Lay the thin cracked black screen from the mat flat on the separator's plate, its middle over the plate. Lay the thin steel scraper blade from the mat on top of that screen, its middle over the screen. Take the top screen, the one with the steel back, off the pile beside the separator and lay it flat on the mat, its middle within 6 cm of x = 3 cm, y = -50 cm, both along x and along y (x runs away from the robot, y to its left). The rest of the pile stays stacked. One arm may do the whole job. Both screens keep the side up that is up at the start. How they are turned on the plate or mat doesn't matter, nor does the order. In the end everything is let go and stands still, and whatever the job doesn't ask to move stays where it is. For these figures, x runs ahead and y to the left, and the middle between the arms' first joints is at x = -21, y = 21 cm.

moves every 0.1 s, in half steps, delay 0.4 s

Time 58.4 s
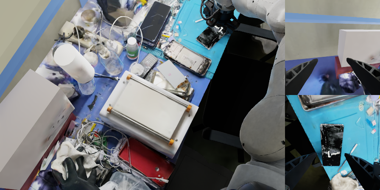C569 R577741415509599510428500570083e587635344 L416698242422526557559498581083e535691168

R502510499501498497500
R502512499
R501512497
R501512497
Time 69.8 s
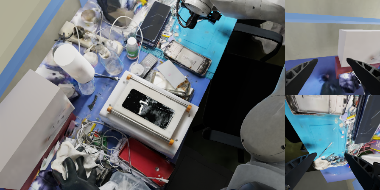C569 R557723419516590540417490555082e592626343 L416698242422526557559498581083e535691168

R518566511
R510544506
R509528504
R510510506
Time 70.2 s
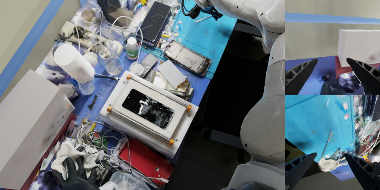C569 R567735432522589539432485572082e582638345 L416698242422526557559498581083e535691168

R506502503
R506498503
R505498504
R505498504
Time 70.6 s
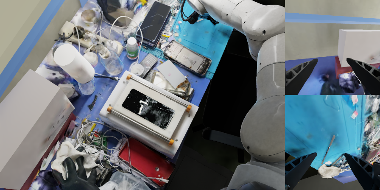C569 R568743432523589539433486573082e576645344 L416698242422526557559498581083e535691168

R506498506
R505498504
hold
hold
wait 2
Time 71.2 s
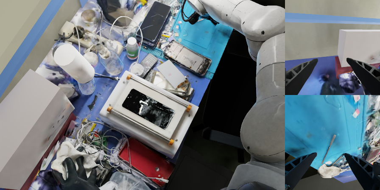C569 R568744433524589539433486573082e576646344 L416698242422526557559498581083e535691168

R502504499502500499460
R501508497502500499460
R503510496500500500460
R501510497500500500465
R503510496500500500477
R503512496500502500490
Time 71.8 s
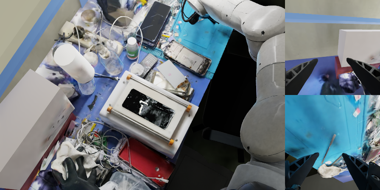C569 R569744433524589540433485573060e576646344 L416698242422526557559498581083e535691168

R503512496
R501510497
R502510499
R502510499
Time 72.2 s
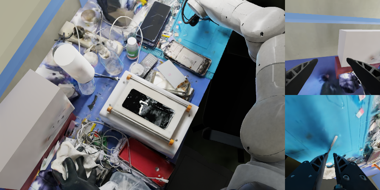C569 R569746432524588540433485573016e576647344 L416698242422526557559498581083e535691168

R499512498
R500510500
R500508500
R500506500
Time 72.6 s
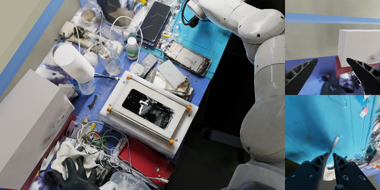C569 R569748432524588540433485573016e575648343 L416698242422526557559498581083e535691168

R500506500
R500508500
R500508500
R498506501
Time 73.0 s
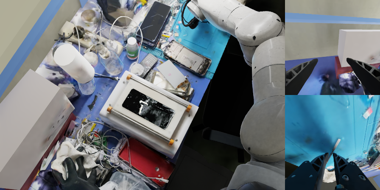C569 R569749432524588540433485573016e573650343 L416698242422526557559498581083e535691168

R498506501
R500500500
R500500500
hold
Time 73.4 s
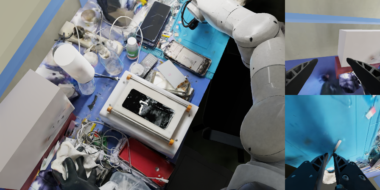C569 R570751432524588540434485573015e572651343 L416698242422526557559498581083e535691168

hold
hold
hold
hold
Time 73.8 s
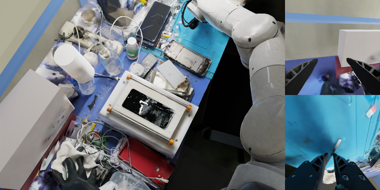C569 R570751433524588540433485573015e572651343 L416698242422526557559498581083e535691168

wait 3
R499502498500500500485
R500502500500500500485
R500500500500500500495
R500500500500500500495
R500500500502500499495
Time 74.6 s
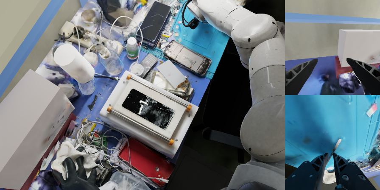C569 R570751433524588540433485573011e572651343 L416698242422526557559498581083e535691168

hold
hold
hold
hold
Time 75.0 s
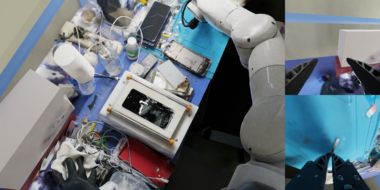C569 R570751433524588540434485573006e572651343 L416698242422526557559498581083e535691168

R503480501
R502462499
R498426497
R489404492
R466398471499484503495
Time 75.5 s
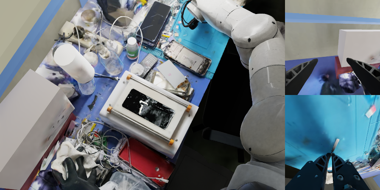C569 R570750432524588540433485573006e573650343 L416698242422526557559498581083e535691168

R443406447499470503495
R428432421498456501495
R420456410500446500495
R418468404500444500495
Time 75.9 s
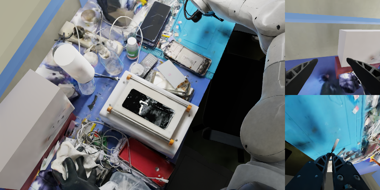C569 R570735431525588541432486572006e583638344 L416698242422526557559498581083e535691168

R422470402498444501495
R422470402498444501495
R425472400500444500495
R428476396498444501495
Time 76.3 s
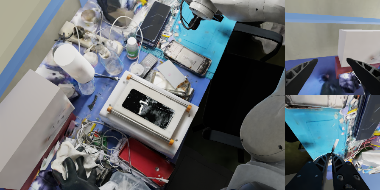C569 R556722416510588547413485547006e596622341 L416698242422526557559498581083e535691168

R431480394498446501495
R437484391500446500495
R439486387500444500495
R446490383498444501495
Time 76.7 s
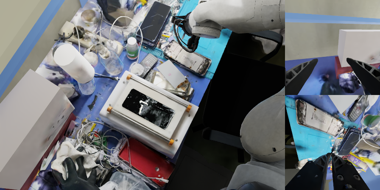C569 R540716397491588547402485509006e601612337 L416698242422526557559498581083e535691168

R449494384498446501495
R457500382500446500495
R460504380500446500495
R464508378498446501495
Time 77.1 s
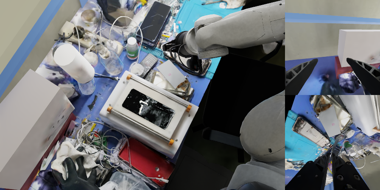C569 R528713375474588539406485470006e603607335 L416698242422526557559498581083e535691168

R464508378498446501495
R468510385498450501495
R470508393498452501495
R474512416498466501495
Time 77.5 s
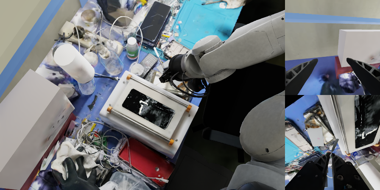C569 R519713351461588526425486436006e603605334 L416698242422526557559498581083e535691168

R479516434498478501495
R487518464500490500495
R494520485
R497512499
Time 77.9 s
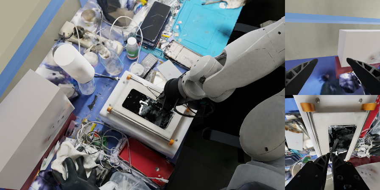C569 R513716329454588511451485414006e601608337 L416698242422526557559498581083e535691168

R499504503
hold
hold
hold
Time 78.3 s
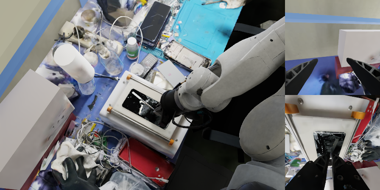C569 R510719322453588507458484411006e599613339 L416698242422526557559498581083e535691168

hold
R498502501
R498506501
R500510500
R500510500503498501495
R500508500
R502508499
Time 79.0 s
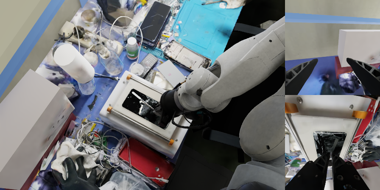C569 R510720322453588507457485411006e598614339 L416698242422526557559498581083e535691168

R500508500
R500508500
R500506500
R502506499
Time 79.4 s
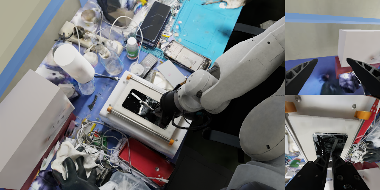C569 R510721322453588508458486410006e598616340 L416698242422526557559498581083e535691168

R502508499
R500500500
R500500500
R500498500
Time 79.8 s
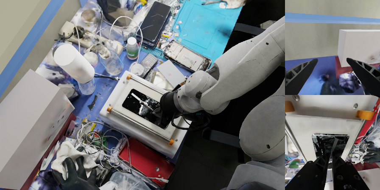C569 R510722322452588508458486410006e597617340 L416698242422526557559498581083e535691168

hold
hold
hold
R500496500501500502514
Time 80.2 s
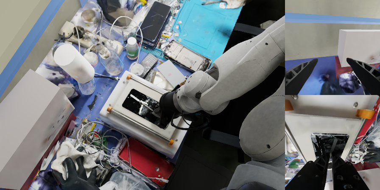C569 R509723322453588508458486410006e597617340 L416698242422526557559498581083e535691168

R500494500501500502507
R499484498
R499476498
R498482501
R498492501
